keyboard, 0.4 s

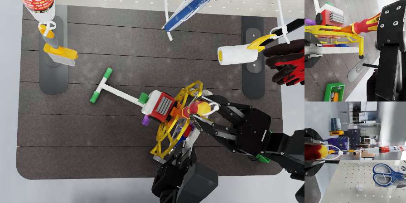R 196 542 52, -91 -2 41, 41 -1 91, 30. L 203 673 -26, 37 61 70, 89 0 -46, 13. Camera 856, 19 98 12, 98 -19 0

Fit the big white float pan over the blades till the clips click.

R> x21 L> a4 f14 s9 i11 l6 x13
